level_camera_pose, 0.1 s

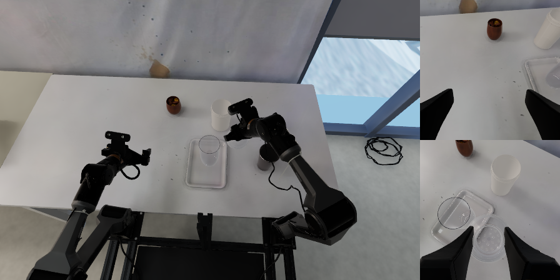R 107 695 448, -26 83 49, 89 1 46, 41. L -272 746 392, 15 69 71, 98 0 -20, 99. Camera 964, 0 87 50, 100 0 0
R527674362474583549589501546041 L432687348515569571598500480099

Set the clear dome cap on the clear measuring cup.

R521675359471583547585501552034
